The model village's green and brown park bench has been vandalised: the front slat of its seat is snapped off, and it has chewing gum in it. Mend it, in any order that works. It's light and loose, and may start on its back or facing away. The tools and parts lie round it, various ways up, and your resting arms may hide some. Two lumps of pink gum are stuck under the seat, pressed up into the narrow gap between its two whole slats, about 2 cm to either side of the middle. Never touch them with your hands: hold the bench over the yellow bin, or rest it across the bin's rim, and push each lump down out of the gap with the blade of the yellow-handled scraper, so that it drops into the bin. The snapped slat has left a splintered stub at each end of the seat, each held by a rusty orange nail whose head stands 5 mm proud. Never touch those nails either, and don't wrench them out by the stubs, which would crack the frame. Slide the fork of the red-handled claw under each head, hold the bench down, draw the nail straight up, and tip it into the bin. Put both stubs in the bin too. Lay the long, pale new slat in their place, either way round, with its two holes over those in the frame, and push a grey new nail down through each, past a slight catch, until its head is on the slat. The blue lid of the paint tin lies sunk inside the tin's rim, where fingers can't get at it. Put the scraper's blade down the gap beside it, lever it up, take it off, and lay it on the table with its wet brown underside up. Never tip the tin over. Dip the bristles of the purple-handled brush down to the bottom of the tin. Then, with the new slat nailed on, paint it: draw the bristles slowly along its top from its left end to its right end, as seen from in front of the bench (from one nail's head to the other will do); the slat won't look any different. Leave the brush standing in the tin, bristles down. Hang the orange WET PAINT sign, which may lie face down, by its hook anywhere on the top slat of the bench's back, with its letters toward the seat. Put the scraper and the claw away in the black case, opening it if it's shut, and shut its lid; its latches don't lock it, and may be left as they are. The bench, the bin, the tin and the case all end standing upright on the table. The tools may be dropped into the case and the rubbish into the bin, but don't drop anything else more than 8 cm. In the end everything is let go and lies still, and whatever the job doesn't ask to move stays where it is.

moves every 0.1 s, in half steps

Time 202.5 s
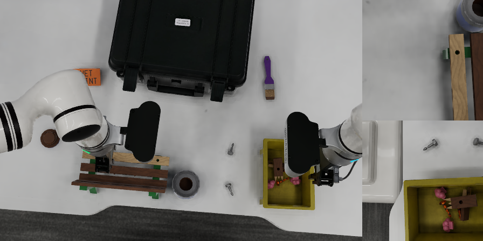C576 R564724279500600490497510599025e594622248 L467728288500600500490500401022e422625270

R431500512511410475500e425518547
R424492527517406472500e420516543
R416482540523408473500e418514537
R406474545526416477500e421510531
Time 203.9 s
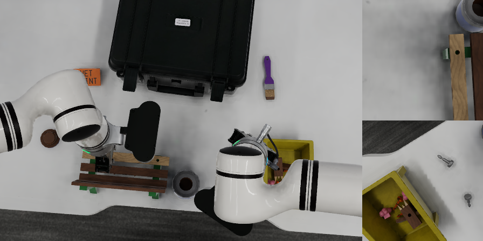C576 R537719292521592532415502553025e569627258 L467728288500600500490500401022e422625270

R475564511512476497500e477538478
R458576505512466497500e471546473
R454568501510464497500e471542471
R461544496506474499500e480528480
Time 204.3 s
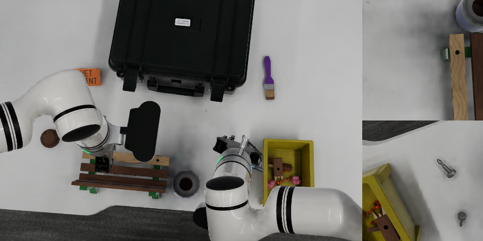C576 R530732293516589543406501533025e564634254 L467728288500600500490500401022e422625270

R481518496504490500500e491512491
R496504498
hold
hold
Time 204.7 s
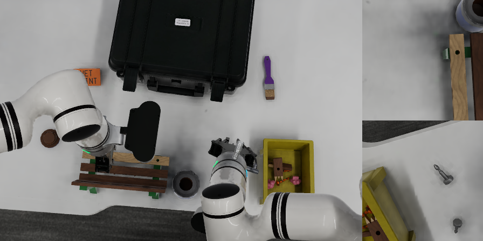C576 R529733293515588545405500531025e563636253 L467728288500600500490500401022e422625270

hold
R500516498e495506494
R499544494e484520484
R495566491e475528475
R493556489e475524479
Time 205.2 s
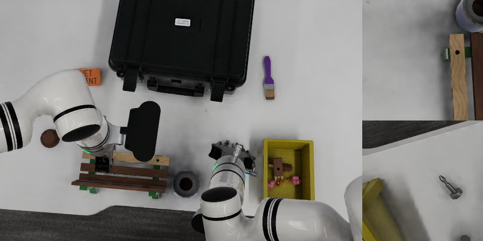C576 R529742293515588545405501531025e560639250 L467728288500600500490500401022e422625270

R493526491e487512489
R496506496
R498502496
R498500496
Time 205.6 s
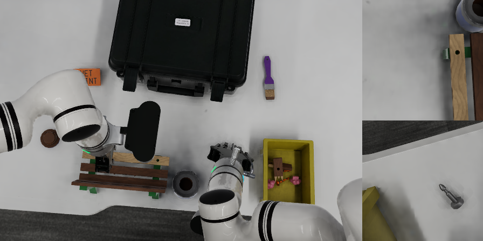C576 R529743292515588545405501531025e559640249 L467728288500600500490500401022e422625270

R498502496
hold
hold
hold
R502500500498500500475
